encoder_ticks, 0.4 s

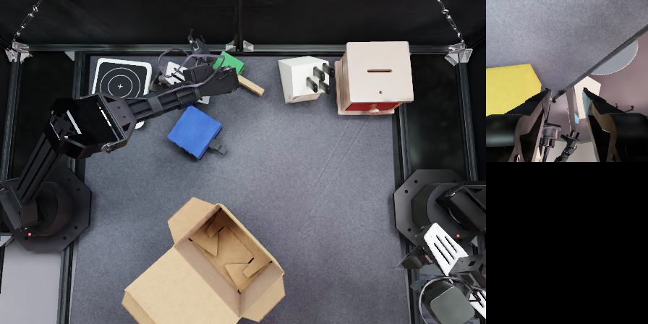R joints 41 -52 44 -5 69 6, -120 -304 230, -28 38 -88, -81 -58 0, 34. L joints 32 49 -22 33 110 -52, 300 216 39, 8 83 -55, 10 54 84, 42. Camera -3 -1 857, 14 0 -99, 0 -100 0
2518,1456,2545,1987,2829,2113,34,2408,2602,1803,2425,3296,1459,42

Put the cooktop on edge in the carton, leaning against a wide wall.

2518,1456,2545,1987,2829,2113,34,2417,2578,1831,2433,3279,1438,42
